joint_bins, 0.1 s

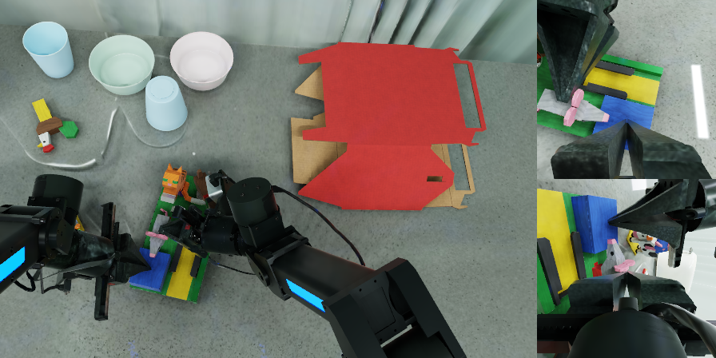R joints 28 134 73 23 -39 63, 416 98 82, 23 85 -48, 12 46 88, 0. L joints -3 121 68 -31 36 -96, 360 131 62, 2 -59 -81, -100 -3 0, 0. Camera 168 6 853, 40 -9 -91, -2 -100 8

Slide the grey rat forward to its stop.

128 128 128 128 128 128 0 128 128 127 128 128 128 0
